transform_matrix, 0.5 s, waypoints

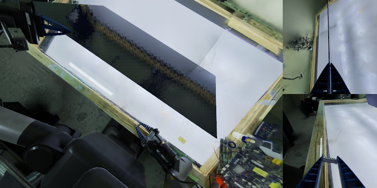R 169 -11 37, 6 90 -43, 100 -6 0, 33. L 357 387 335, 50 -65 -58, -76 -1 -65, 3. Camera 351 18 714, -5 10 -99, 58 -80 -11
right matrix: 0.023 0.998 0.060 0.169 0.425 -0.064 0.903 -0.011 0.905 0.004 -0.426 0.037; gripper: 0.033
left matrix: -0.413 -0.764 0.496 0.357 -0.762 -0.008 -0.647 0.387 0.498 -0.645 -0.579 0.335; gripper: 0.003

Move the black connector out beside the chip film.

right matrix: 0.080 0.988 0.130 0.265 0.514 -0.153 0.844 -0.183 0.854 0.000 -0.520 0.036; gripper: 0.020
left gripper: 0.000
